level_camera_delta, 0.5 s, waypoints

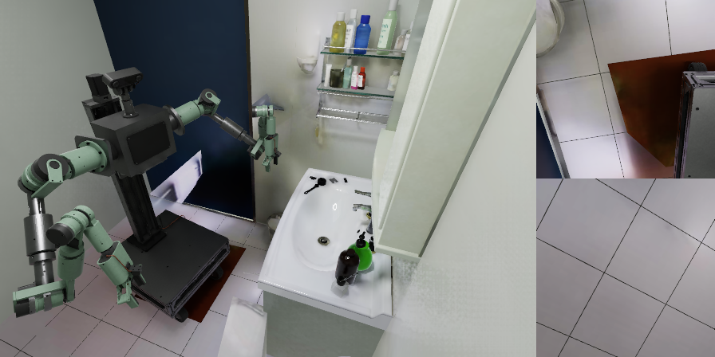R -425 824 522, 26 96 -12, 16 -17 -97, 75. L 21 816 1297, 2 100 -2, -50 0 -87, 75. Base. Camera 927, 0 56 83, 100 0 0

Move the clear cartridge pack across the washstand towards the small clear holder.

R500500500 L500500500 B523490472
